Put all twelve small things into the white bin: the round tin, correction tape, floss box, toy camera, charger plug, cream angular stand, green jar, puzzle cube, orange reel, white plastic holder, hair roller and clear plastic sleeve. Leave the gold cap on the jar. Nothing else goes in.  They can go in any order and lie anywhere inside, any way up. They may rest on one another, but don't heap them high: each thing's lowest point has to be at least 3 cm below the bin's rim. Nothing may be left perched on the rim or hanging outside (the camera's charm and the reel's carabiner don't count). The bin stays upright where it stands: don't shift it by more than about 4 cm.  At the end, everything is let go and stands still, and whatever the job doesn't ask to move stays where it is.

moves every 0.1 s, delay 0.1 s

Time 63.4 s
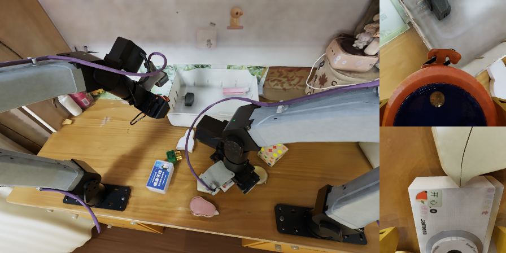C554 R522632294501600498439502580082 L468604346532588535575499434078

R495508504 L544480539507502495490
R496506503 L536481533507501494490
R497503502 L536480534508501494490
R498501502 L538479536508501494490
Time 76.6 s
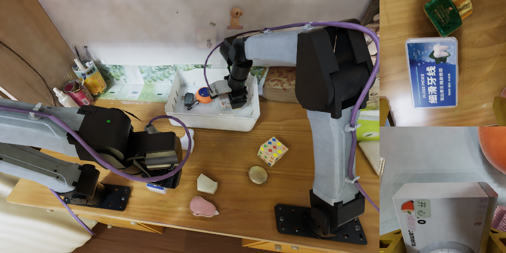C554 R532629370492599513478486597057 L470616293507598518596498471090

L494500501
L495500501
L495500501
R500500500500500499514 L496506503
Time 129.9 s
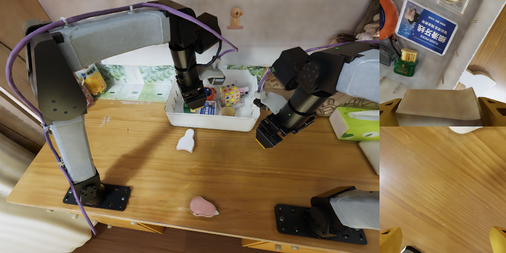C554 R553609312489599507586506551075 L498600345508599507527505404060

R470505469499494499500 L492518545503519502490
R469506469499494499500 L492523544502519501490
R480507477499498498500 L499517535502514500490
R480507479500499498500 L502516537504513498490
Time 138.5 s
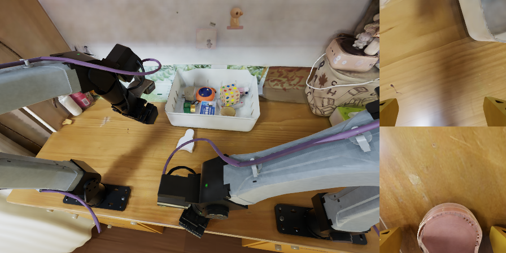C554 R497633272483598508547501588075 L455608340513595529589501455072

R501501502 L488500499507489498500
R501501502 L488500499507490498500
R501501502 L490498501507491498500
R501501502 L490498502507491499500
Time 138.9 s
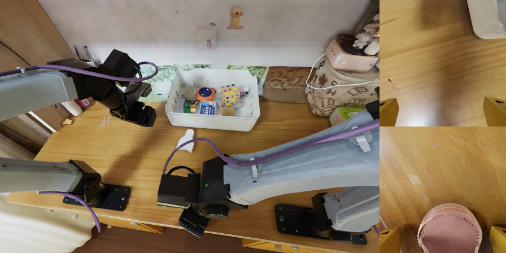C554 R496633273483598508547501588075 L453610338513594530592499461072

R501501502 L490499501506491499500
L490499501506492499500
L491497502506493499500
L493496504506494500500
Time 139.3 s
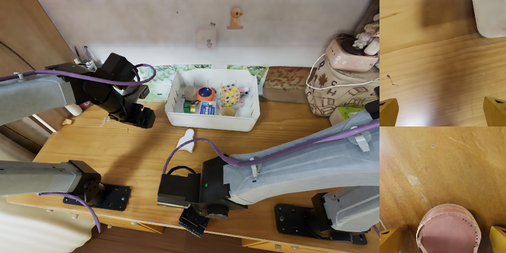C554 R497633273483598508548501588075 L452611337513594531593498464072

L494496504506495500500
L494496504506495500500
L493496504506496501500
L493496503505496501500
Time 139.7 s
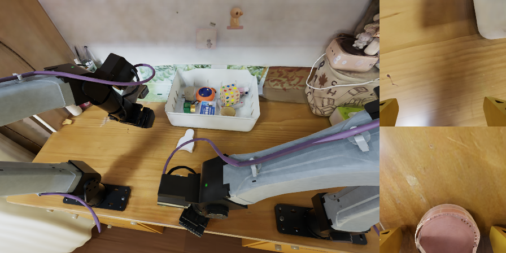C554 R497633273483598509548501588075 L452611337514594532594498466072

L493496503505496501500
L494496503505496501500
L493496503506496501500
L493496503506496501500
L493496503505496501500
L494496504505496501500
L494496503505496501500
L494496503505496501500
L494496504505496501500
L494496503505496501500
L494496503505496501500
L494496503505496501500
L494496503505496501500
L494496504505496501500
L495496503505497500500
L496497502504498500500
L497499502503498500500
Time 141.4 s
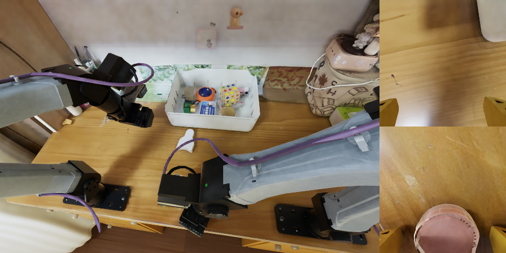C554 R497633273483598509548500588075 L451610338513593535595499468072

L498499502
L498499502
L498499501
R500499499500500500460 L498499501
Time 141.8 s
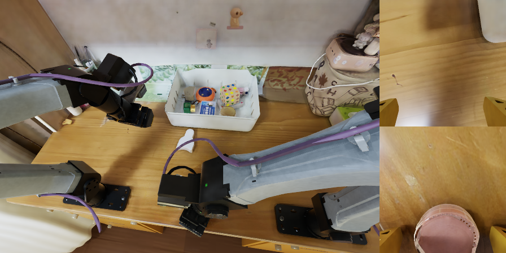C554 R497633273483598509548500588075 L451610338512593535595499468072

R500500499500500500460 L498499501
R500500500500500500460 L498499501
R500500500500500500460 L498499501
R500499499500500500460 L499499501
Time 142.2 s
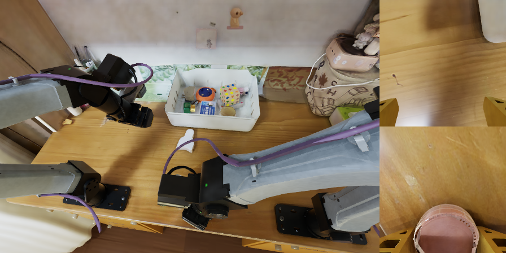C554 R497633273483598509548500588048 L451610338512593535595499469072

R500499499500500500460
R502492500
R503485500500501500490
R505475511500505500490
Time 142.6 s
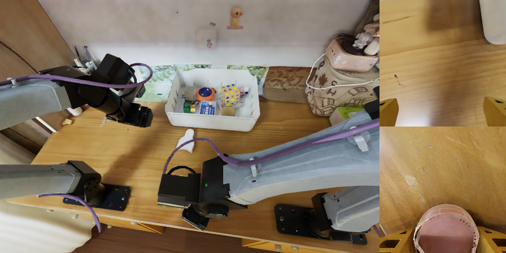C554 R497633273483598509548500588048 L450610338512592537595500470072

R506464522500508500490
R505457533500512501490
R503454537500512502490
R504458536500512501490
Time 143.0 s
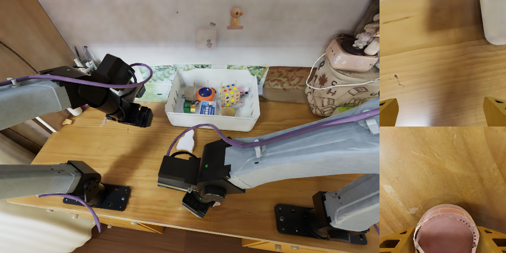C554 R498628281485598510556500583048 L450610338512592537595500470072

R507462535499512500490
R508463534499511500490
R509464534499511500490
R507472521499507499490
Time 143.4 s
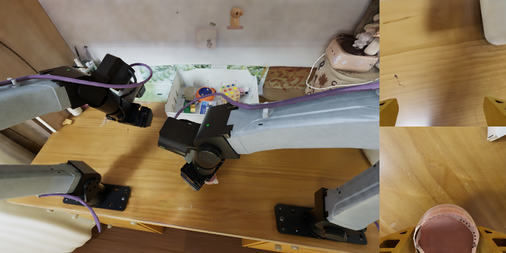C554 R499619295486598513568500573048 L450610338512592537595500470072

R506474520498507499490
R507476523498509498490
R507473532498511498490
R506479524498509498490
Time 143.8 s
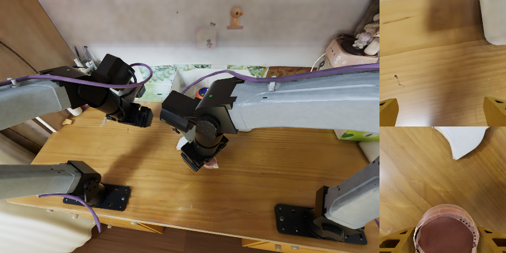C554 R501613304487598515576500566048 L450610338512592537595500470072

R507481522497509498490
R508480523497509498490
R507477531498512498490
R506480524498510499490
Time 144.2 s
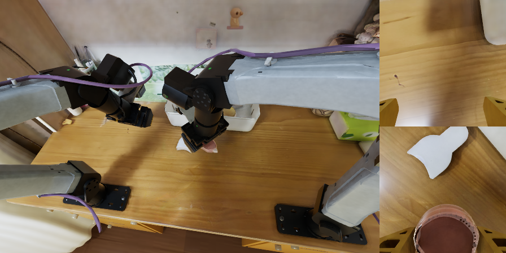C554 R502609312489598516581500558048 L450610338512592537595500470072

R506482523498510499490
R508484524497511498490
R507482532498514499490
R507485525498512499490
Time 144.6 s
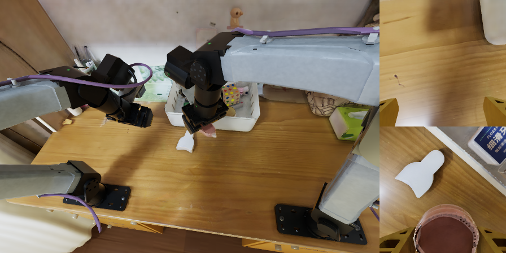C554 R503604325491598517588500548048 L450610338512592537595500470072

R508490524498513499490
R507493526498513499490
R507495535499516499490
R507495526499513499490
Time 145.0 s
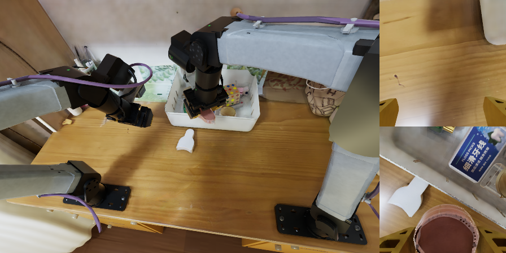C554 R505603336492598518593500537048 L450610338512592537595500470072

R508497527499514499490
R507497528499514499490
R505498536500516500490
R507498526500513500490
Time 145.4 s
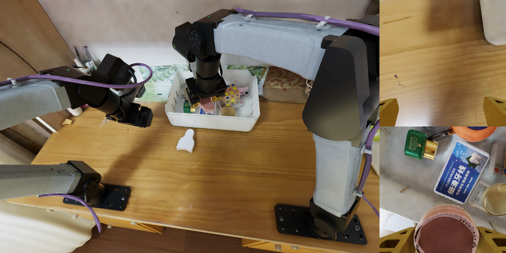C554 R506603345494598519596500527048 L450610338512592537595500470072

R508509521499512499490
R506517517499511499490
R502517516499510500490
R501521512500508500490
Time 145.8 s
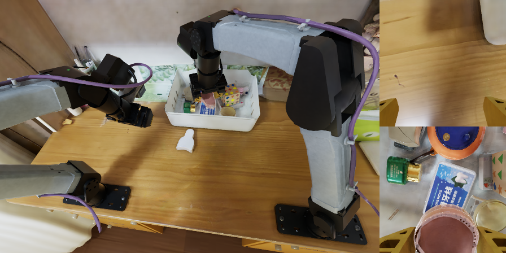C554 R509607354497598519599500516048 L450610338512592537595500470072

R498519510502506502490
R497518506503504502490
R497515504502503502490
R497512504502503502490
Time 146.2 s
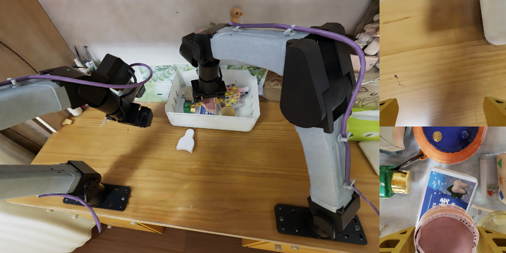C554 R510615355499599517599498512048 L450610338512592537595500470072

R496509505503503502490
R497510503502503502490
R498509503502503501490
R498507503502502501490
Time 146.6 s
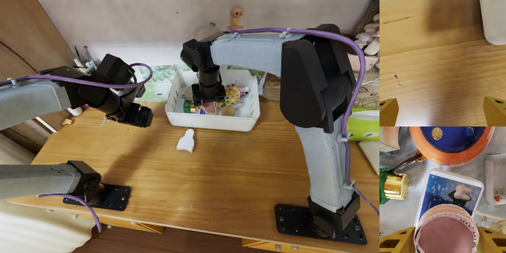C554 R510620356499598518599499512048 L450610338512592537595500470072

R497507503501502501490
R498508502
R498508502
R499507501
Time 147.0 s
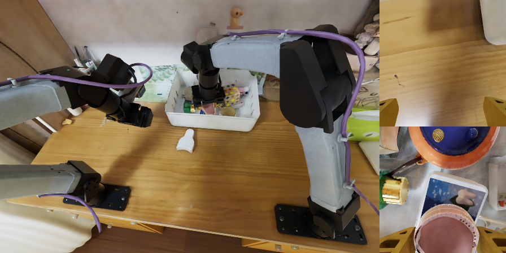C554 R509622356498598519599500512048 L450610338512592537595500470072

R499505500
R499504500
R499503500
R499503500
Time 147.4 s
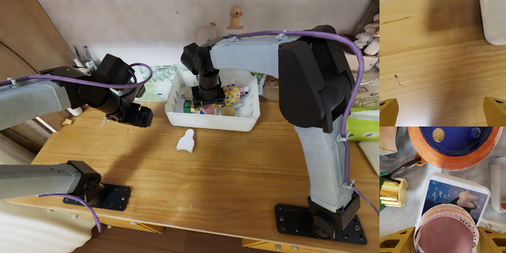C554 R509623356498598519599500512048 L450610338512592537595500470072

R500503500
R499503500
R500503500
R500503499
R500503500
R500503500
R500502500
R499502500
R499502500
R499502500
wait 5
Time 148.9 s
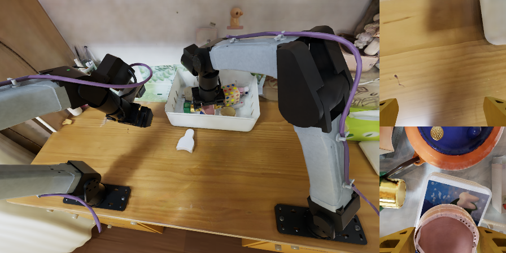C554 R509624356499598519599499511048 L450610338512592537595500470072

hold
R499498500
hold
hold
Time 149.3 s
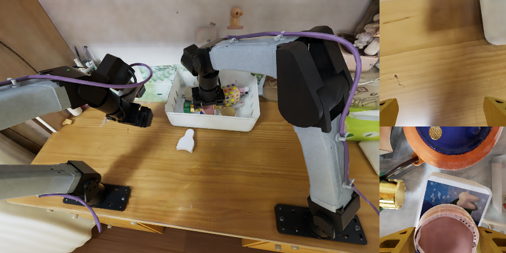C554 R509624356499598518600500510048 L450610338512592537595500470072

hold
R499498500501500500514 L500500500500500500508
R499498500501500500513 L500500500500500500508
R500498501501500500512 L500500500500500500505
hold
